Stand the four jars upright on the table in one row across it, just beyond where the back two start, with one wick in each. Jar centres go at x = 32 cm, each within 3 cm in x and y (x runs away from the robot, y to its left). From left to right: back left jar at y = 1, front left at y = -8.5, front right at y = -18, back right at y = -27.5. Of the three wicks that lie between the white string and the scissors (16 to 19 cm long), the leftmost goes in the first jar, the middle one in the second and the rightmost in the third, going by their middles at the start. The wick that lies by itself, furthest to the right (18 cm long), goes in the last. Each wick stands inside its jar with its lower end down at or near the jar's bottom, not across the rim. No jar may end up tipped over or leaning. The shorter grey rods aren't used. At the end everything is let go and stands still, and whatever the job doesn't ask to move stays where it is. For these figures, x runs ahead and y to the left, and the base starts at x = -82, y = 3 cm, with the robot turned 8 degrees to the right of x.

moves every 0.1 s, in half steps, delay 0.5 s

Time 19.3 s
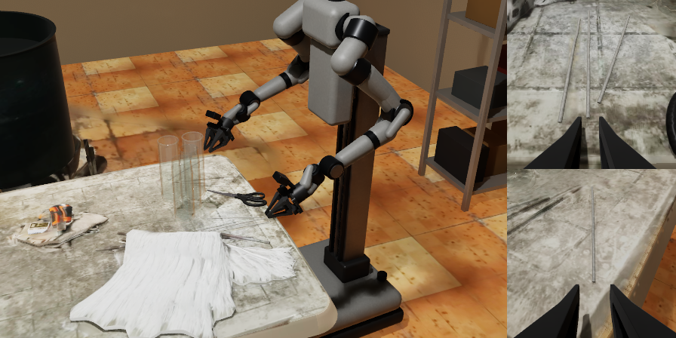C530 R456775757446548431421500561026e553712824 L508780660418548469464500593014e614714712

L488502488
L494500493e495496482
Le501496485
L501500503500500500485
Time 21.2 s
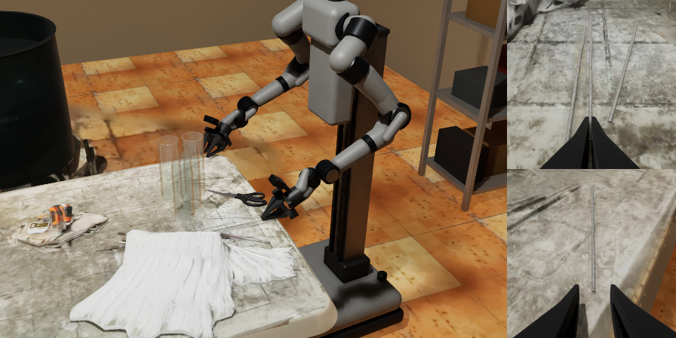C530 R453778755446547430421500561026e550713822 L504780656417546468464500593002e611715706

R494502493 L404364455481530489499
R493504492 L409366459482530487499
R490502489 L411364463483532485499
R490502489 L413360468484532483499
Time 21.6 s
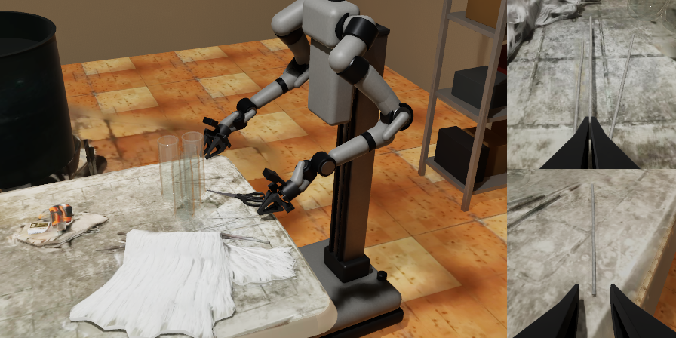C530 R453779754446547430421500561026e549714821 L501774655419551471467502595002e612714702

R494502493 L417354479483534481499
L424352482482536478499
R502500501500500500475 L433350486482536472499
R502500501500500500475 L442348488480534466499
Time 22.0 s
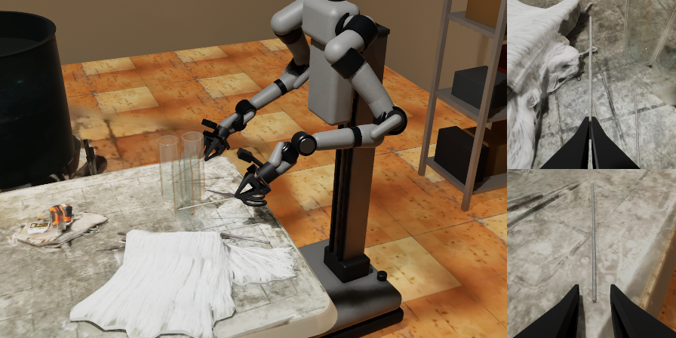C530 R451780752446547430421500561026e548714819 L483751644421559482489516598002e600708681

R501502503500500500488 L452342504479536464499
L460338514479538459499
L476352533479538455499
L484362548480536453499
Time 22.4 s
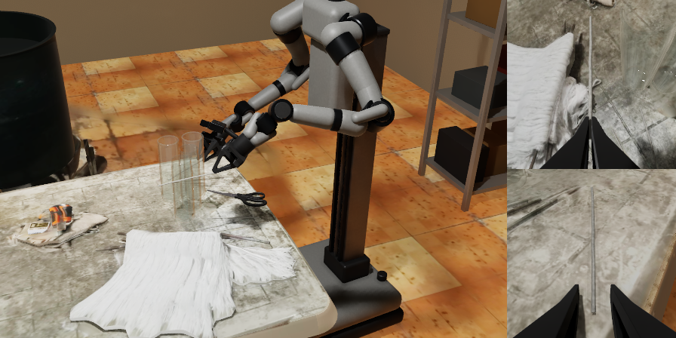C530 R450780750446546430421499561019e546715818 L468726641430571494517524596002e585690661

L489382575484534455499
L497404585486532456499
L502436576489526468499
L501460558492520479499
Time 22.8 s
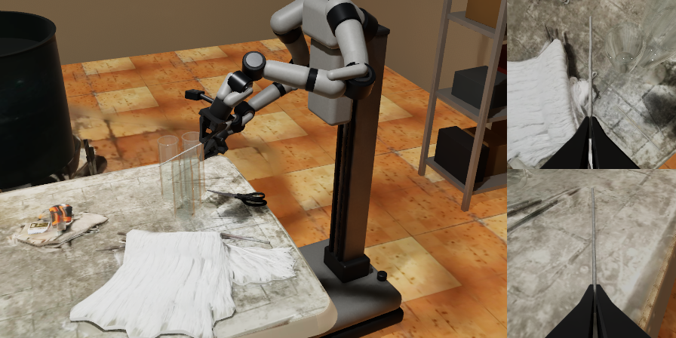C530 R450780750446546430421499561002e546715818 L461704643456590501549523584002e567659650

L501482531496510489499
L498490513e494478513
L497494507e498482508
L497490507
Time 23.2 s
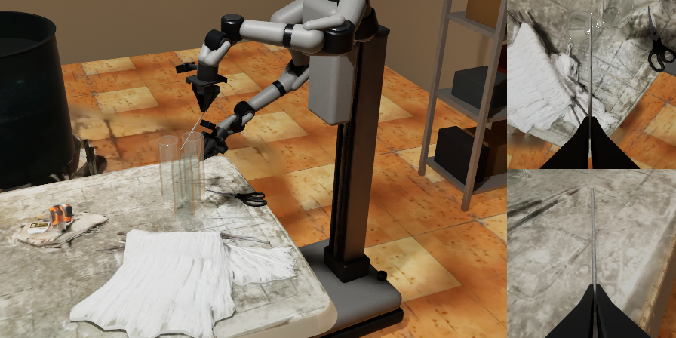C530 R450780750446546430421499561002e546715818 L463686655489599498570509570002e553633656

L495490511
L498496510
L498496508
L498496508
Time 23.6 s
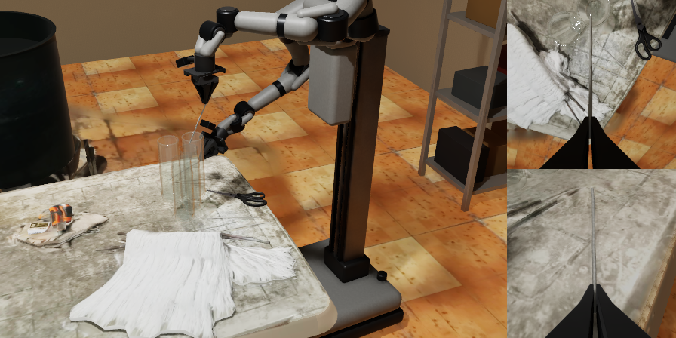C530 R450780750446546430421499561002e546715818 L464684659497600496574505567002e550627660

L498496504
L499496502
hold
hold
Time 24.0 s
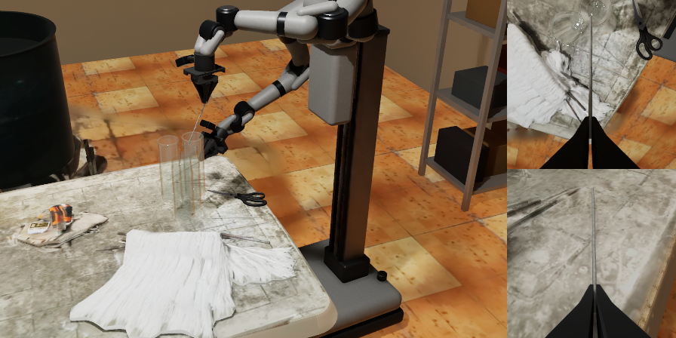C530 R450780750446546430421499561002e546715818 L463683659497600496574505567002e550626661

hold
hold
hold
L491518509497502496499
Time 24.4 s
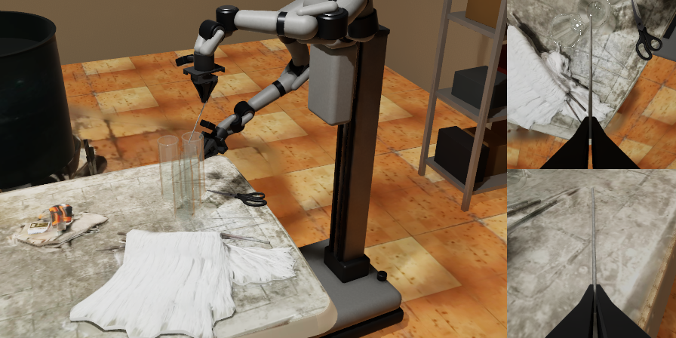C530 R450780750446546430421499561002e546715818 L463683660497600496575505566002e549626661

L480534519493504492499
L468564531487506485499
L462580538483506481499
L465590541481508480499e415518573
L469594543481508480499e420522580
L469590532484508483499
L468586531488508488499
L480598528496506489499
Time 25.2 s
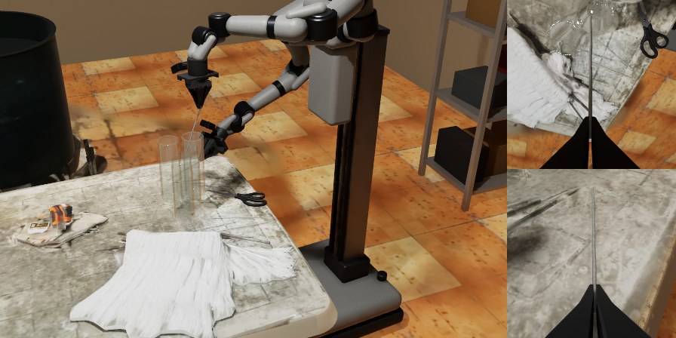C530 R450780750446546430421499561002e546715818 L458691663502599488578506563002e542629666

L490604526502504492499
R500478500 L493582514
R498460499 L497564507
R474440481508488506499 L499548502
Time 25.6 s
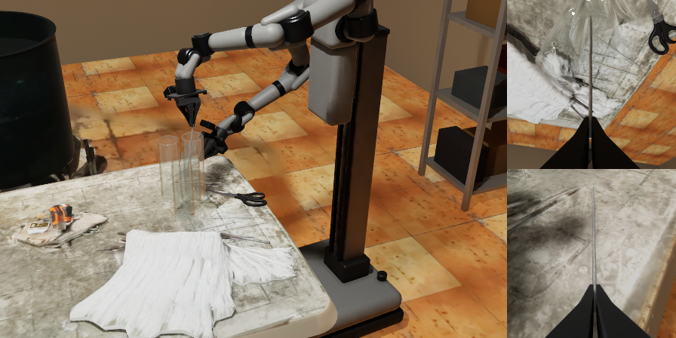C530 R450780750446546430421499561002e546715818 L452708670514596475581504559002e527635679

R444430469517480510499 L501540498e493516514
R417402452525470518499 L500524500502500501514e495504511
R405376435525466523499 L502508501500500500508
R410370438525466523499 L503502499498500499505
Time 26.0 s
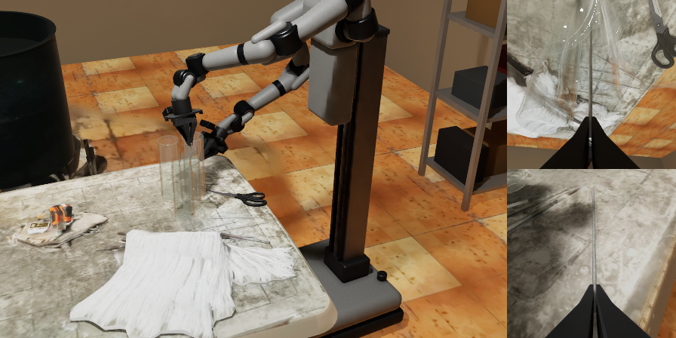C530 R450779750446547430421500561002e545715818 L450726674518595474583500556002e521646686

R419368442526468521499
R429366444526468519499 L501476494
R434362442526468521499 L503454495
R440356445527470522499 L510430489506494510500
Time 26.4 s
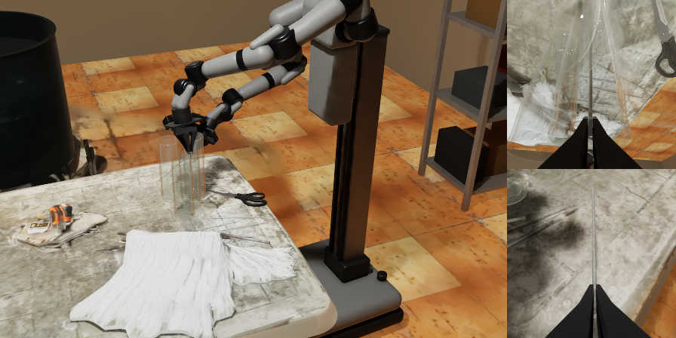C530 R440768745453555431414487549002e535711821 L450732674517595475583500556007e520649688

R449356445528470520499 L525424476510486516500
R458352445531468519499 L548458445519474529500
R463350447534468518499 L560492433528466540500
R476352449539468516499 L576542432531464541506
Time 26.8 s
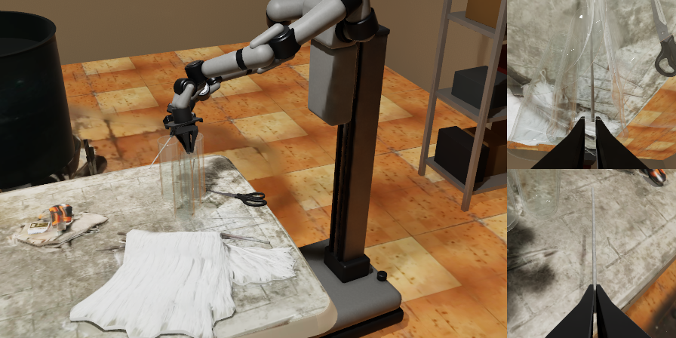C530 R427749736461563433408472528002e516704821 L450732674517595475583500556009e520648688

R489348444542464518499 L586580434530462539506
R511358439546460515499 L587608452531464537508
R530368437549460512499 L584618462530466539505
R551400438549460508499 L587630475528468540507
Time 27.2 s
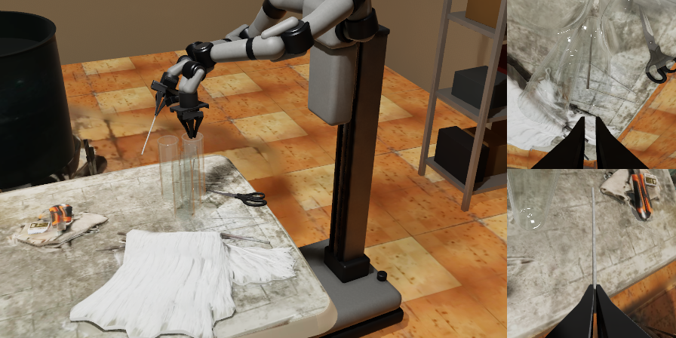C530 R417721725467574442410457497002e495685817 L453718674501599488578506563009e532643673

R560424442547462504499 L593636482526468539505
R554452455534472503499 L599636487524466538507
R542472467524480500499e500434462 L603628489524466538505
R524488482513488500499e504446482 L610618497522466537500
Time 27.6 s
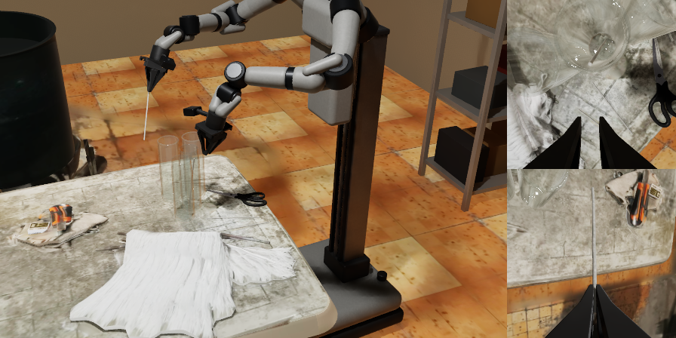C530 R416697717472588463418458462002e483663808 L464730664468595507556513581016e559660654

R511488492504494502499 L614610497521464539500
R502484492 L611590495517468530500
R508494493 L599570501514474522500
R508496493e505474498 L569542499509480518500
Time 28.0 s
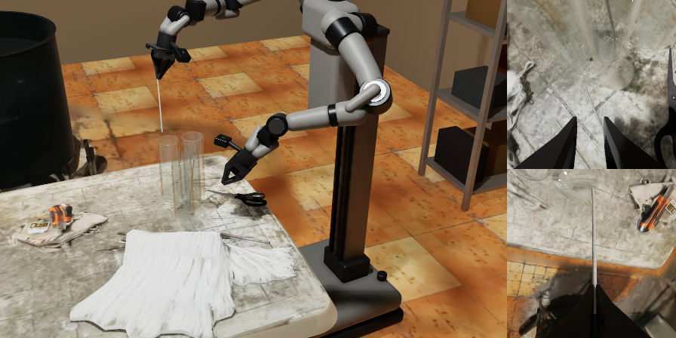C530 R425685708475596484430471435002e479647796 L478752660436576512532512594023e585677653

R508496493e505470498 L549530494507482514500
R501490498 L520528496505490509500e516534532
R498494499 L495528502e503538530
L491516505
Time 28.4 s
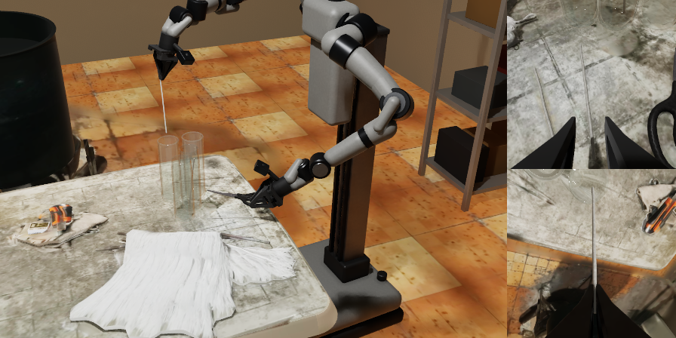C530 R427685707475596488431474432002e480641794 L498770660417555505508504600024e601686660

L498508504
hold
hold
hold
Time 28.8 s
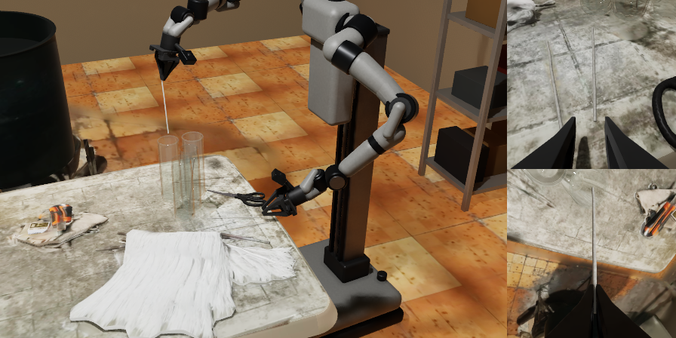C530 R428685706476596487432474431002e480639794 L504776659411546498498500600024e605691665

hold
hold
hold
hold
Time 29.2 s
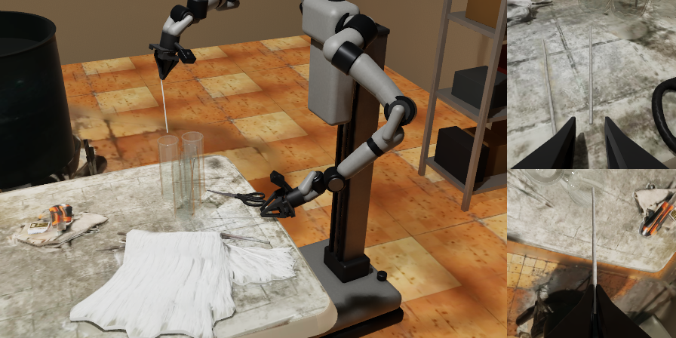C530 R428684706475596487432473431002e480638794 L504777659411546498498499600024e605693667

hold
R499520493504496500499 L497502501
R497540483510492498499 L495504502
R498568466516488499499 L493504501
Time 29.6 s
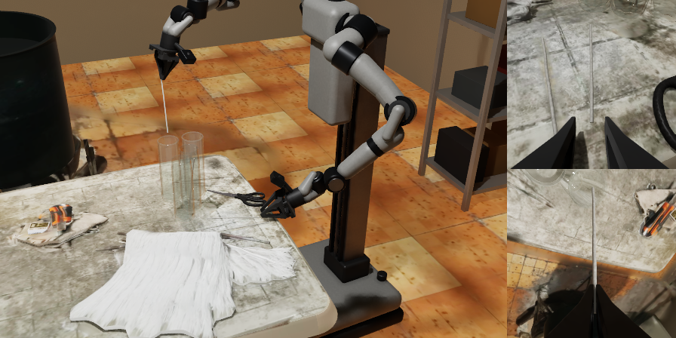C530 R428684706476596487432474431002e480638793 L504777659411546498498500600024e605693667

R508584451521484499499 L489502499
R513598449523484498499e504522416 L490504498
R517596450523484498499e511520412 L489502499
R512588451522484501499 L489502499
R511582448518484504499 L487500498
R513588458518486504499 L485502499
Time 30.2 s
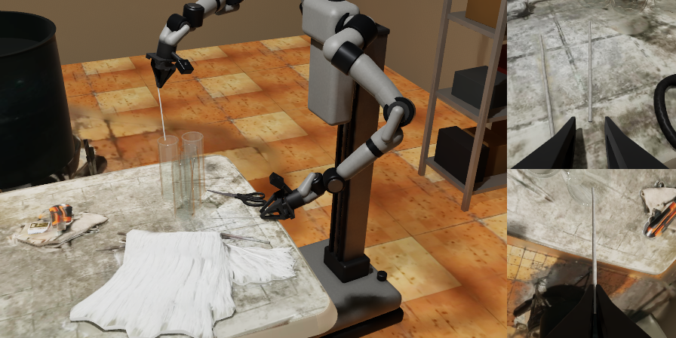C530 R425692703475597493436479426002e480640787 L503779660412547498498500600024e605695668

R517598468518488500499 L483502499
R515580478510492498499 L489502499
R500500500500500500499 L500500500 B500500500
R500500500500500500499 L500500500 B500500500
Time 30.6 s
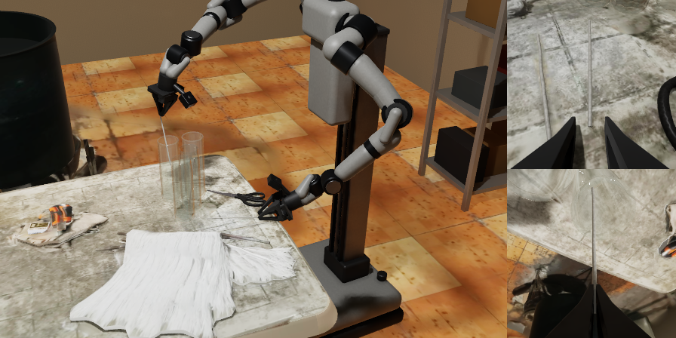C530 R426712696475597508444492418002e482646771 L502780660412547498498500600024e603696669

R492500503 L495502497
R503516504 L496500498
R511508496
R506500492
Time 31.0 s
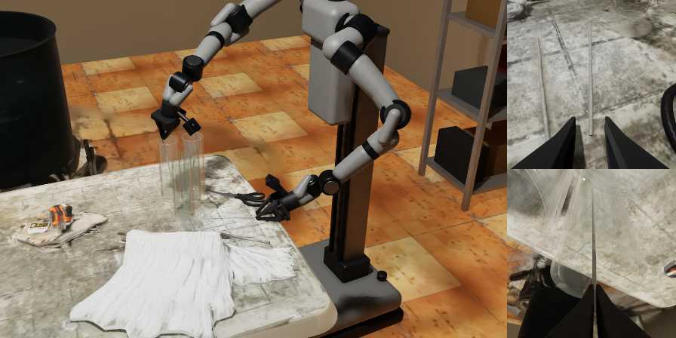C530 R428728692474595516449501414002e485653759 L500780660411546498498500600024e603697670

R506500492
R506498492
R504500497
hold
